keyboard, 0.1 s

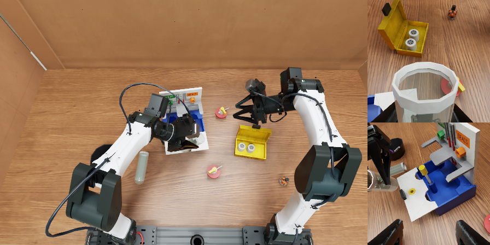R 182 687 403, -85 51 11, 29 28 91, 49. L 33 743 312, 82 57 -4, -4 -2 -100, 39. Camera 923, -1 89 46, 100 1 0

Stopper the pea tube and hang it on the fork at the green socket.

R> d5 f4 w12 i1 q1 l1 z3 L> a1 w2 i2 q1 l1 x10
